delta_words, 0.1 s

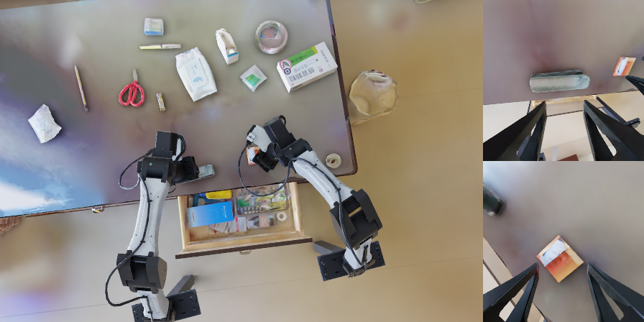R 66 1197 191, -41 91 10, 54 15 83, 72. L -165 1133 117, 25 97 5, 94 -25 24, 54. Camera 1233, 0 99 13, 100 0 0

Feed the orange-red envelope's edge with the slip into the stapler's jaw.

R left 8 up 24 near 1 tipaway 7 ccw 17 tipleft 10 open 1 L right 0 open 1
